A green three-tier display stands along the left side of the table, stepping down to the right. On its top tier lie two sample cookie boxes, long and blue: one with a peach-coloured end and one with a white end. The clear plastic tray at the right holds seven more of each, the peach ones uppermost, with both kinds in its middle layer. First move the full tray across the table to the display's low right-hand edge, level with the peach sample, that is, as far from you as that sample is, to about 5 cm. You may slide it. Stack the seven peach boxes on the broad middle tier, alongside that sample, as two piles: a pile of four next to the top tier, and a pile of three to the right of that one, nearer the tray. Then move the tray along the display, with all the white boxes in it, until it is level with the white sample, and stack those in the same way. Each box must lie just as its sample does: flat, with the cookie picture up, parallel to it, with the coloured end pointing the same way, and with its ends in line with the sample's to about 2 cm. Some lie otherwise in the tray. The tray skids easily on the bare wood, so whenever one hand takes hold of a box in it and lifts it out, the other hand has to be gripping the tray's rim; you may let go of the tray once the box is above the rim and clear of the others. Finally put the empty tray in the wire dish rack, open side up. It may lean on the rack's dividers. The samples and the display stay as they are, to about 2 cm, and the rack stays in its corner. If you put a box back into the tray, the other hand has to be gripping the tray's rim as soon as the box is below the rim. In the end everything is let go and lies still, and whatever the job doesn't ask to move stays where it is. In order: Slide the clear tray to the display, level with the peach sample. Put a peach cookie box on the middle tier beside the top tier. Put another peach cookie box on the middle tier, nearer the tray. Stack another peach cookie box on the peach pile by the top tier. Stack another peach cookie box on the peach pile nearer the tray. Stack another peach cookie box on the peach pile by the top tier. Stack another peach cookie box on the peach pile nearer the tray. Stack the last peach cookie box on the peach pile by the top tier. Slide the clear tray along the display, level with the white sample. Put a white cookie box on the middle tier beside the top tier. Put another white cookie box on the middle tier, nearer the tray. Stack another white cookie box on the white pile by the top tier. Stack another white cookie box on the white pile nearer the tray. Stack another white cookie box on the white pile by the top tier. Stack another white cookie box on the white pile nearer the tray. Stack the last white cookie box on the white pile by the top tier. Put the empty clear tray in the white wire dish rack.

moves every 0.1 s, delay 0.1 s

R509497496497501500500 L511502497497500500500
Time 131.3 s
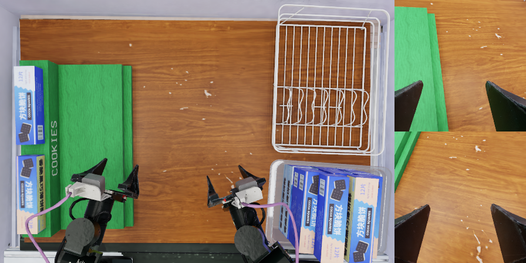C591 R520700222469537587595511529086 L452698229521533592597483484086

R519493493495503501500 L522504495495500500500
R529485489492504502500 L535504492492500500500
R536474489491506504500 L543500493491500500500
R536467489489506505500 L543493495491498500500
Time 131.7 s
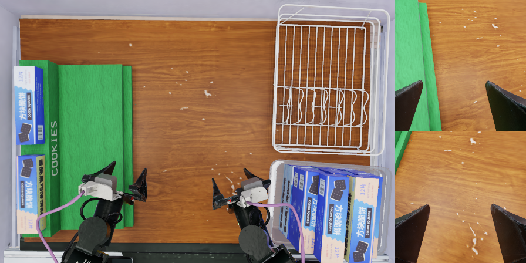C591 R527700220473544586596512524086 L461702226523541588597484482086

R532463490488505506500 L541491496491496500500
R529463489487503506500 L540493495490494500500
R529466487486502506500 L539496493489494500500
R529467485485501507500 L539497492488494501500
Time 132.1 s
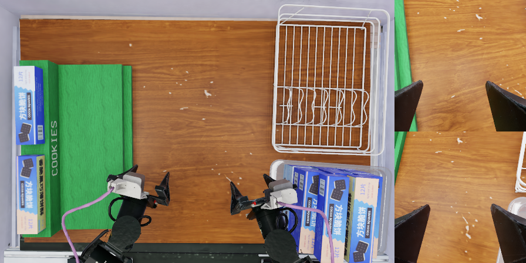C591 R538689218476550583597519516086 L476700224524549584597483482086

R527466483485500508500 L539497491488494501500
R527465482485499510500 L539497491488494502500
R526465480486498510500 L539499490489494502500
R527468480486497511500 L538500489489494502500
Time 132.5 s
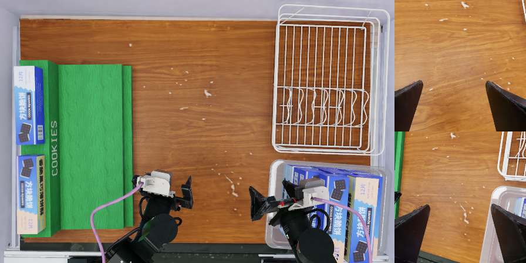C591 R548679217475558577595528509086 L491700221522559578597483485086

R527471479486496510500 L538501488489494502500
R529478480486495509464 L538500488489494502474
R530483482487494506464 L538500488490495502474
R532490483488494504474 L538501487490495502481
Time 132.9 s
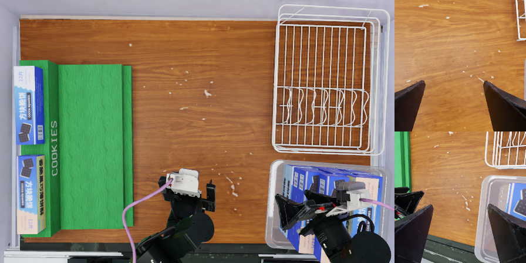C591 R560671213472564572592538502051 L505700218520567572598483489061

R533493483490494501500 L538502486490496502500
R534496484492494499500 L538502486491496502500
R534498484494494497500 L538502486491496501500
R535499485495494496500 L538503485492497501500
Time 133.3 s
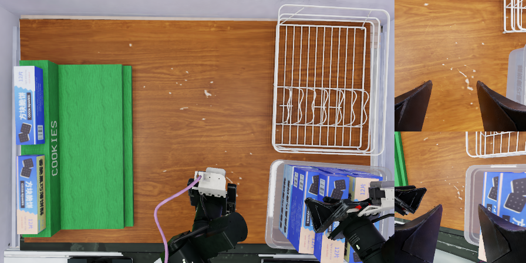C591 R573670211474571565592538496050 L519701215519573566598482491060

R535500485496494495500 L538503485492498500500
R536499485497494495500 L539503483492499499500
R536498484498495495500 L540503482492500498500
R536494483498495496500 L541503481492500497500
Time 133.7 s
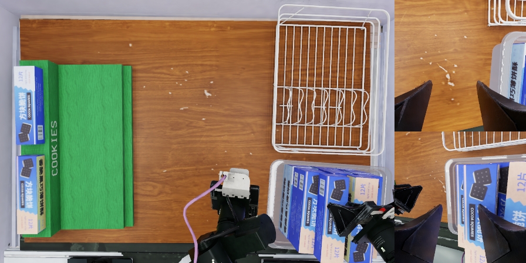C591 R586671207478576561594533492050 L532702212520576561598480493060

R533491483499495496500 L539504482492501497500
R521490487500494498500 L528504484493500499500
R515491489500494499500 L522504486494500499500
R511490490500494501500 L518503488495500500500
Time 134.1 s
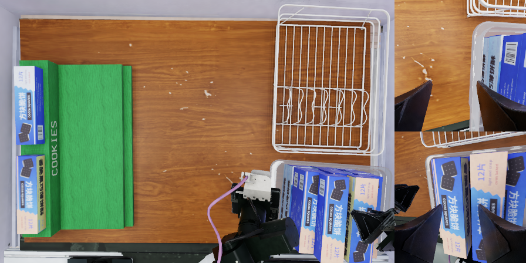C591 R597670203482578560595529491050 L543703209523579557597476493060

R512489492500496501500 L518501489496501499500
R511490494501496501500 L518501490497501499500
R505492495501496501500 L512503489497501500500
R502491495501496502500 L508505490
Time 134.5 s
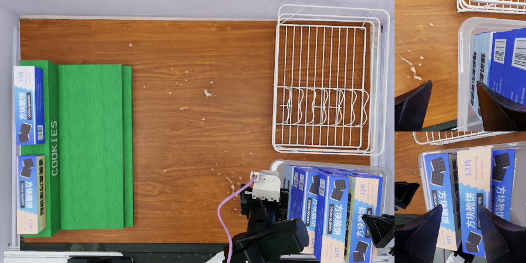C591 R602669201483579558596527491050 L549703208526579555596474493060

R502491496502497502500 L505507490
R503490497502497502500 L504507490
R504491498502497502500 L505509490
R504491498502497502500 L505511490
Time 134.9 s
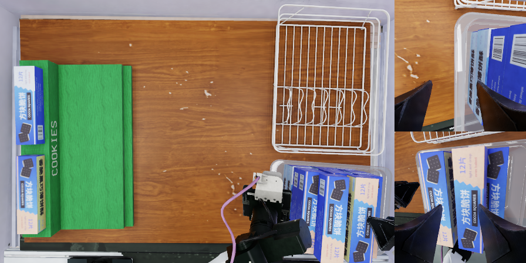C591 R604668201483580558596527491050 L550704207525580554596474493060

R502492499502497502500 L505511492
R499493498502497503500 L505507494
R496493499502497503500 L505504496
R495493499502497503500 L504503496
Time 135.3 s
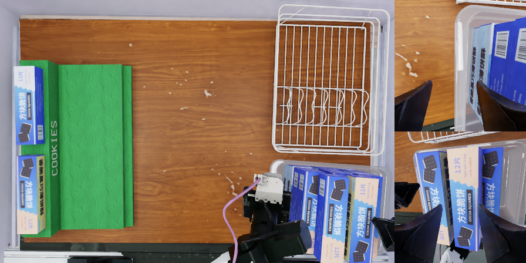C591 R606668200483580557596527491050 L550706206525580554596474493060

R495493500502497502500 L503503496
R495493500502497502500 L503504496
R496494500502498502500 L503503496
R497496499 L502504496
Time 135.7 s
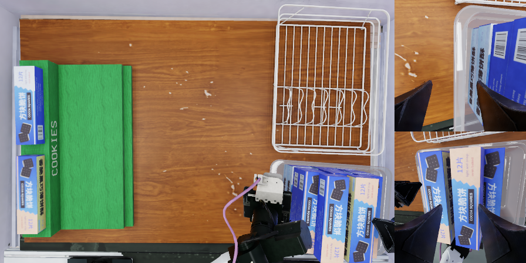C591 R605666200481579558596528493050 L551706206525580554596474493060

R498499499 L502503497
L500503499
hold
hold
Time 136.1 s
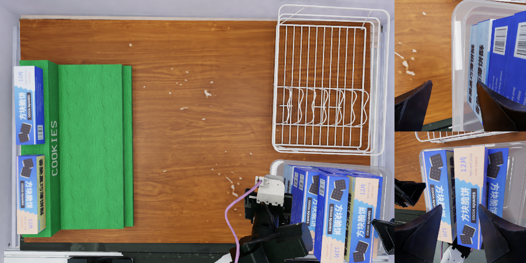C591 R605666200480579559595529493050 L551707204525581553596474493060

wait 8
L503504497
L506508492
L511518487
L515526483
L514530485
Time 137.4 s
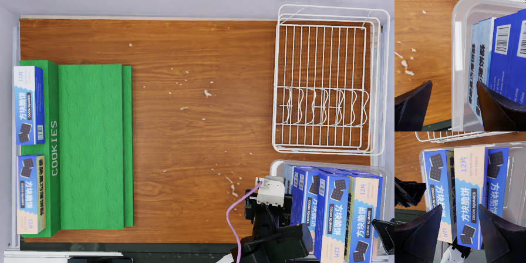C591 R605666200480579559595529493050 L552711202524581554597475493060

L512530490
L508522497
L507513501501499497500
L508504501501499496460
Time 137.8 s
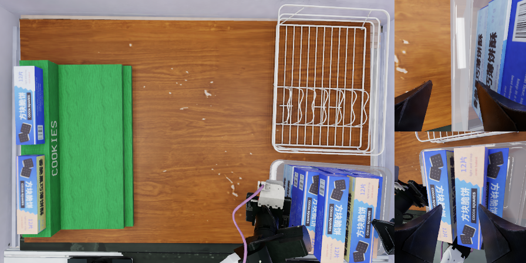C591 R605666200480579559595529493050 L554720199523582553597477493060

L506499501501500497460
L504497500501500498460
L500499500500500500477
L497500500500500501482
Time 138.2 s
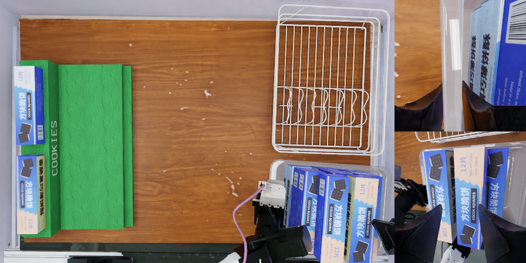C591 R605666200480579559595529493050 L556720199526580554596473493017

L496500500500500502484
L496500500500500502484
L496501500500500501484
L497492503501499500490
L498484505503498498490
L495471509505497496490
L492458513508496493490
L484458513508496493490
L477457513508496493490
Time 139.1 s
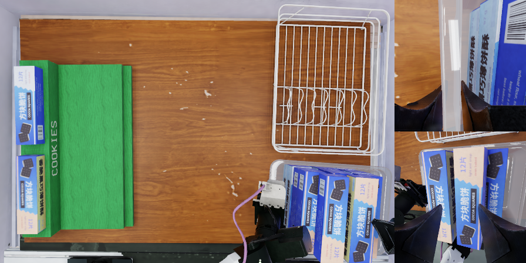C591 R605666200480579558595529493050 L556720199528579554596472493017

L465458512507496494490
L457459513507497496490
L451461514506497496490
L449462516506497497490
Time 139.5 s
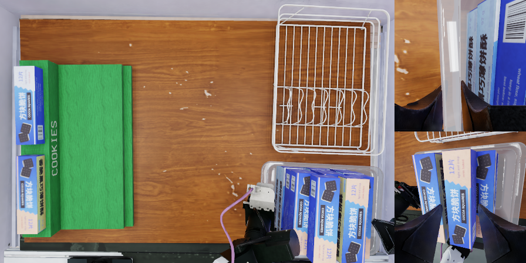C591 R605666200480579558595529493050 L547720198528579555595471494017

L452463517507498496490
L457463518507498496490
R504509499499499501500 L464463518507498495490
R507518497498499501500 L470464517507498495490
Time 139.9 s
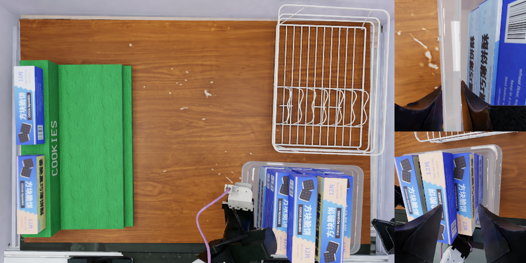C591 R605666200480579558595529493050 L535720198526579555596472495017

R511530495496498502500 L477466516507499495490
R515535495497497501500 L481468514507499495490
R516536494498497499500 L485478509504500498490
R515537495499496499500 L487489505501501500490
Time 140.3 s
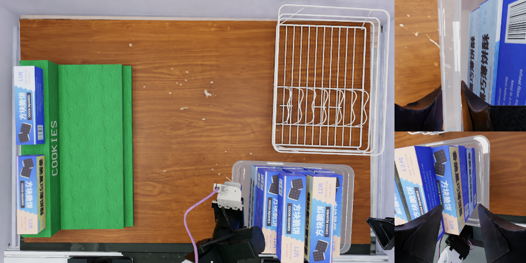C591 R607677198476582553594533490050 L530720199527579555596472494017

R512537495499496498500 L488496502499501501490
R511536494499496497500 L487502499498502503490
R510537494499495495500 L487501499498502503490
R509534493499495494500 L487501499497502503490
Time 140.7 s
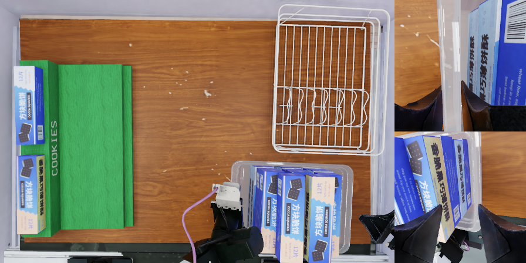C591 R609691195473584548593535490050 L530720199527578556596471494017

R509523495500496494500 L487501499497502503490
R508518496500496494500 L487501499497502503490
R507515497501497495500 L487501499497502503490
R505516495500497496500 L487501499497502503490
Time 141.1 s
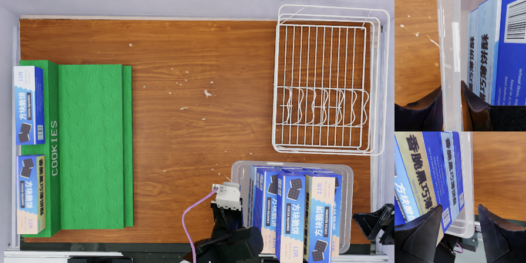C591 R610699194474586545594532492050 L530720199528578555595471494017

R503514495500497496500 L487501499498501504490
R504508496501498496500 L488500500498501504490
R502506497501498497500 L489500500499500504490
R500504498501498497500 L490500500500500504490
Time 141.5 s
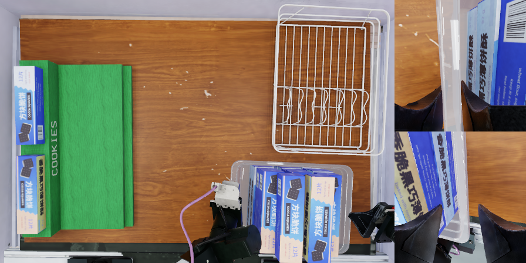C591 R610703193475587543595531492050 L530720199529579553595470493017

R499505497501498498500 L491500499500500504490
R498506497 L492500500501499504490
R497506497 L493500500501499503490
R497503498 L495500500501499503490
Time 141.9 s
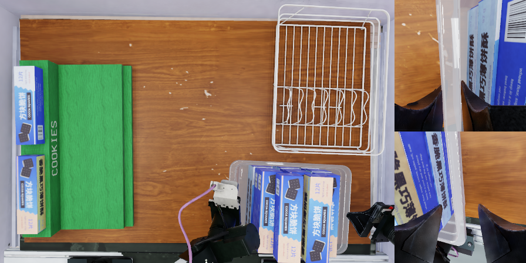C591 R610706192475587543595531492050 L528720199529580553595471493017

R498500499 L496500501
R499498499 L497500501
R500498499 L498500502
R499498498
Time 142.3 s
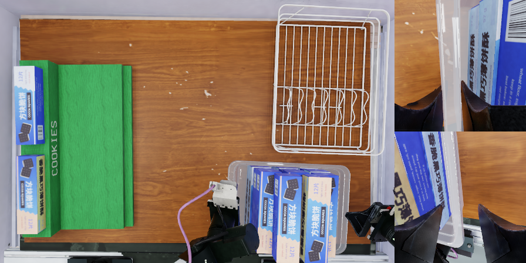C591 R610707192476587544595530492050 L528720198528581552596472493017

R499498498
R499498498 L499500502
R499499498
R499500498
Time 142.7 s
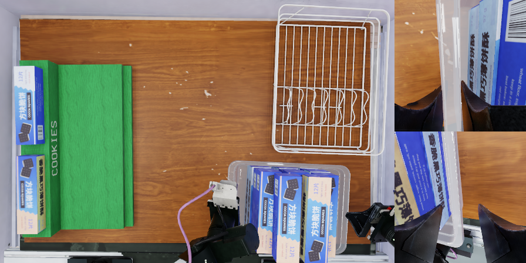C591 R610706192477587544595529493050 L528720198528581552596472493017

R498500498
R498500499
R498500499
R498500499
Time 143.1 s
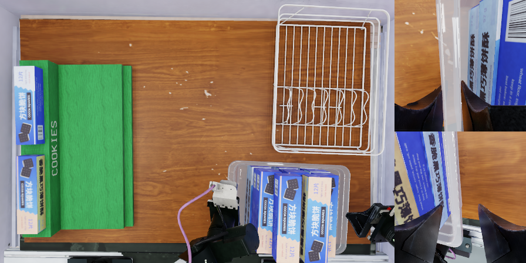C591 R610706192477587544595529494050 L528720198528581552596472493017

R499500498
hold
hold
hold
hold
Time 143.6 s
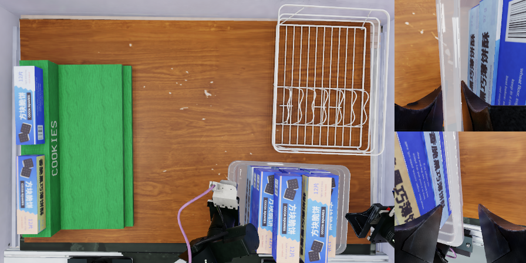C591 R610706192476587544595530494050 L528720198528581552596472493017

hold
R497507504 L500500501501500500490
R495514507500499500500 L500500500500500500490
R491524510500498500500
R491529514
R492530513502499498500
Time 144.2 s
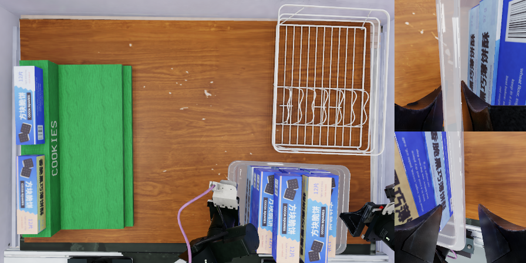C591 R606712192473587541595531496050 L528720198528581552596472493017

R493528511503501498500
R497521509504502497500
R499515509504503497500
R503506510504503496500
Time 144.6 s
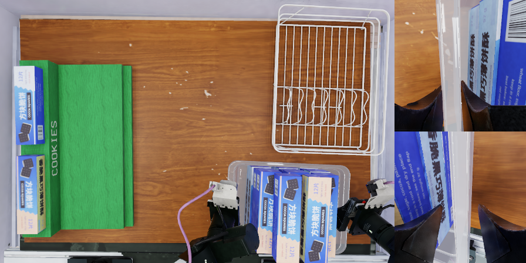C591 R602720191472587540595532497050 L528720198528581552596472493017

R505501510504502497500
R505500509503502497460
R504500508503502498460
R503500507502502498460
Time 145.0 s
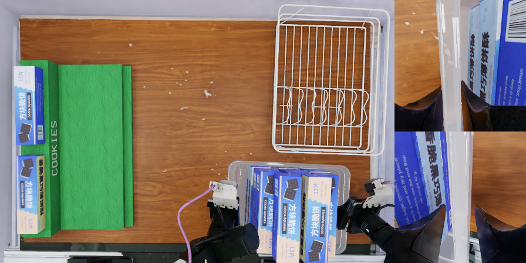C591 R603721192474587541595530497016 L527720198527581552596472493017

R502499507502502500484
R502499507502502500484
R502499506502502500484
R502495507503502500490 L504493502501500498490
R502491509504502500490 L506486503502500496490
R501481511506501500490 L510470506504499493490
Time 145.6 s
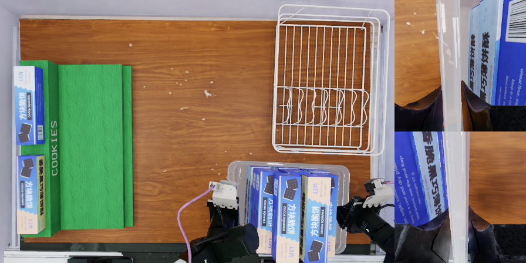C591 R603721192474587541595530497017 L527720198527581552596472493017

R502471513507501500490 L515455510506499489490
R498464513509501500490 L516442510508499486490
R496457513511500499490 L518430511510498482490
R500457515512500498490 L522432512511498480490
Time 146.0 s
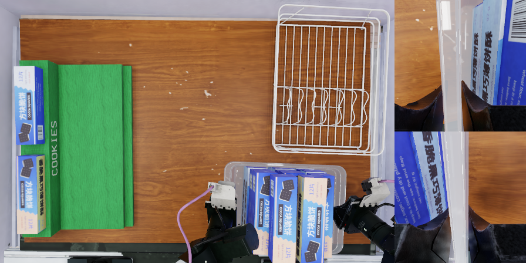C591 R599720191471588538594533496017 L524720197522584551597479494017

R504458518514500497490 L526432515511498478490
R509462520514501496490 L531434517512498477490
R511465521514501496490 L533437518512498477490
R511466522514501496490 L533438518512498476490
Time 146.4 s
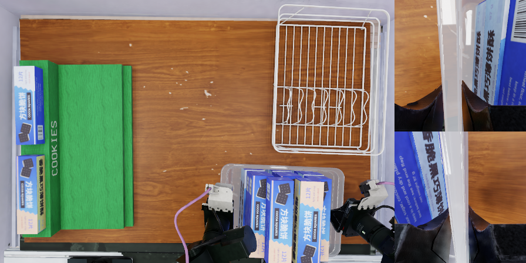C591 R598718191471588538594533496017 L522719196521584550598480494017

R511466522514501496490 L533438518512498476490
R502467519514500496490 L525439515512498476490
R493472515513500497490 L516443510511498477490
R479482509510500498490 L502453505509498479490
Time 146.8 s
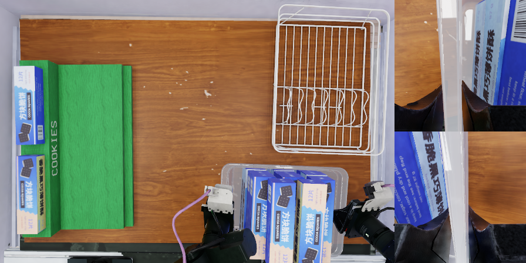C591 R597711193472585545595532500017 L521711198523581555597477493017

R468492504505500498490 L491467501506499480490
R465502501 L487478500505499482490
R463508500500502500490 L486484502504499483490
R464510502 L488488506504500483490
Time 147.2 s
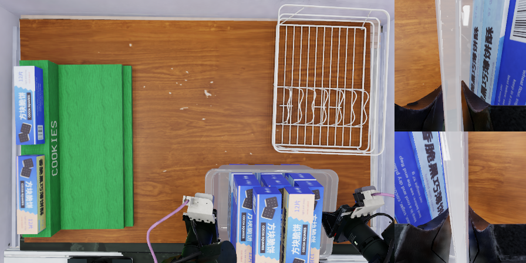C591 R584707193469582549594533505017 L508706195523579557597476494017

R464508505500503498490 L488489508504500483490
R463506508501503498490 L487489510505500483490
R464505511502504498490 L487489512505500483490
R479505512503505497490 L501489513505500483490
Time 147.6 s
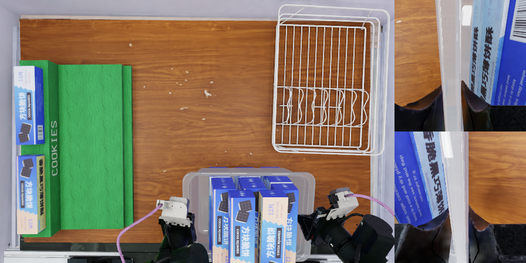C591 R569707191466582546593535506017 L494706193523579557597476495017

R478506513503505497490 L502490514505500483490
R476505514504505496490 L502491515505500483490
R482505515504505495490 L507492515505500483490
R477504517505506497490 L501490515506500484490
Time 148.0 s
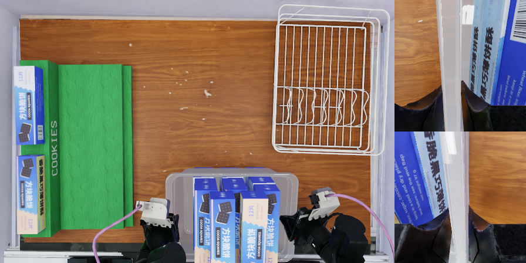C591 R559707191465582545593536506016 L483707193523579557597475496017

R473503518506505498490 L500489518507501485490
R480504518506505497490 L506491518506501484490
R475503521506506497490 L501490520507501485490
R471502524506506498490 L498490523507501486490
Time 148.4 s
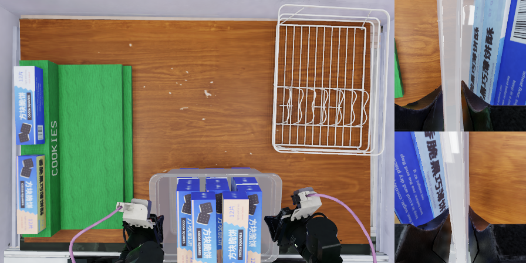C591 R549706191464582545592538507016 L474706193522579558597475496017

R478503525506506497490 L504491523507502486490
R476502534507506497490 L501491530507502486490
R475498540508505497490 L501489538509502487490
R477495549509505496490 L503488548510503486490
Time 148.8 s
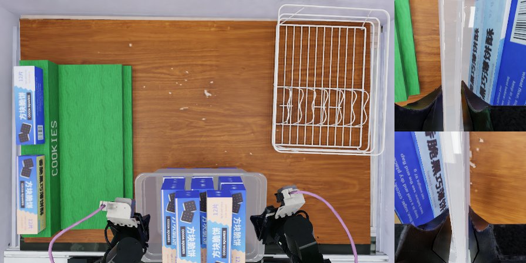C591 R540709191462583541592539505016 L465707194521580556597476498017

R480492557511505496490 L505486554511503487490
R487490557512505496490 L512484555513503487490
R493490554513506495490 L518484556513504487490
R498492548512506495490 L522485552512505487490
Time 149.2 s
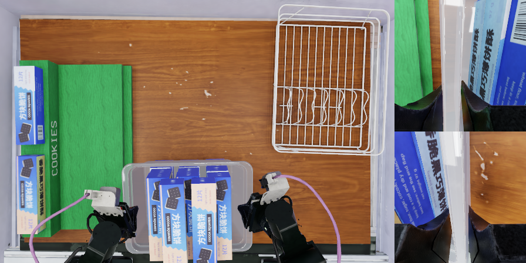C591 R533709199461584539592539507016 L458708200520581556597476501017

R500493545512507495490 L523485548512505488490
R504502537511507494490 L524495540510505490490
R508511531510506493490 L523504533508505491490
R509511529510506493490 L524503531508505491490
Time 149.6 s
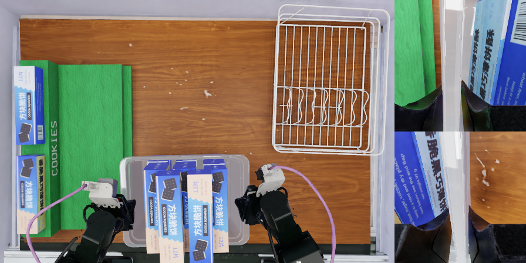C591 R532710202462584538592539506016 L457710202519582554597476502017

R511517525508506492490 L523509527507505491490
R513521523507506491490 L522514524505505492490
R514525520507506490490 L522518522504505492490
R515525519506507490490 L521518521504505492490
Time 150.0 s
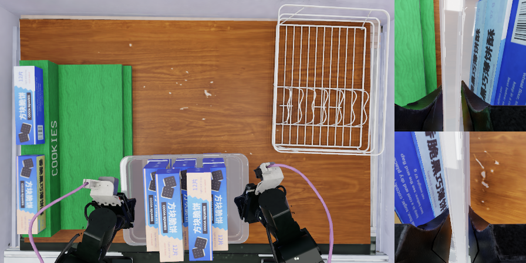C591 R532713202462585536592538506016 L456713202519583553597477502017

R516524518506507490490 L521517520504505492490
R516520519507507490490 L520512521505504492490
R517519519507507490490 L520511521505504493490
R517519519506507489490 L519511521505504493490
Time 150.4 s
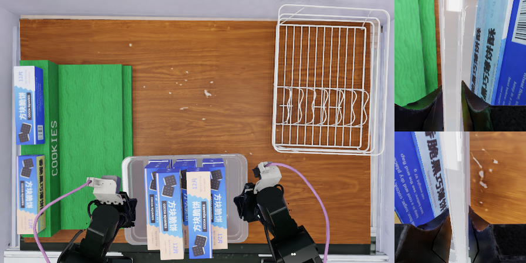C591 R532716201463586535592538506016 L456716201519584551597477502017

R518521518506507489490 L519513520504504493490
R519522517505507489490 L518515519503504493490
R519521516506507489490 L518513519504504493490
R519519517506507489532 L518511519504504493528
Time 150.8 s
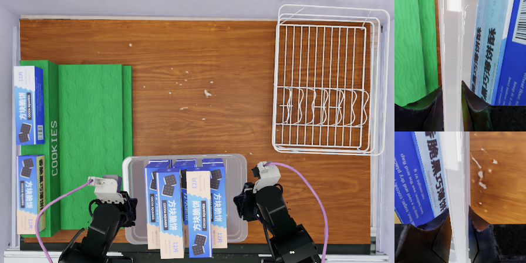C591 R532717201463586535592538505016 L456718201519585550597477502017

R519517517506507489532 L518508520505504493528
R519516517506506489529 L518508520505504493526
R517519507502504489500 L521511513501505492500
R517522501499503489500 L524513510499506491500
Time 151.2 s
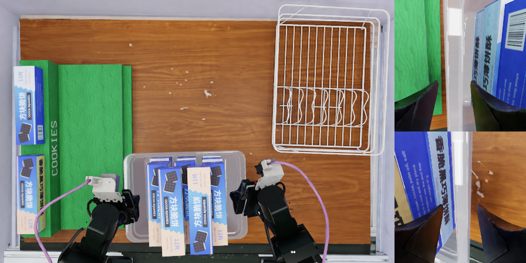C591 R533716206465583543593537504047 L455716204516582555598479502044

R516522498497503489500 L523514507498506491500
R514522496496502490500 L521514505498505492500
R511521494496501492500 L518510503498505492500
R508517493496499494500 L515506501499504493500
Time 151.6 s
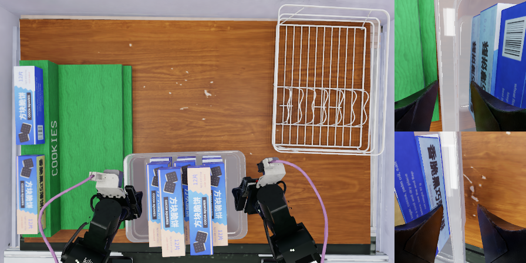C591 R535719207472585544595531501047 L457720206519582554597477501044

R505510493497498497500 L512500502500503494500
R501503496 L508499501501501496500
R501502496 L504499500
R501502496
